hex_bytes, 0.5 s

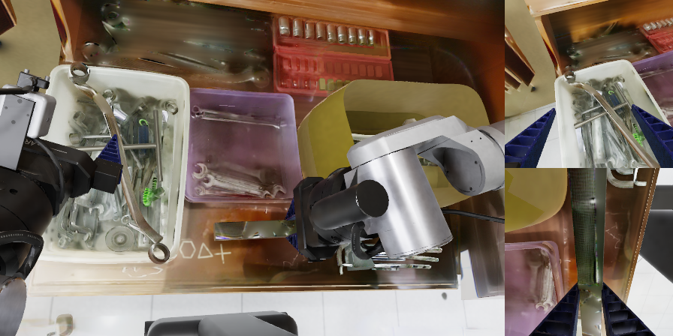R 219 621 74, 1 100 -1, 6 -1 -100, 28. L -118 521 188, 19 58 79, 97 1 -24, 103. Camera 717, 23 94 27, 97 -24 0

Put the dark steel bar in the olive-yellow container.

B6870D3A97B8846842FFF800800800800800800000
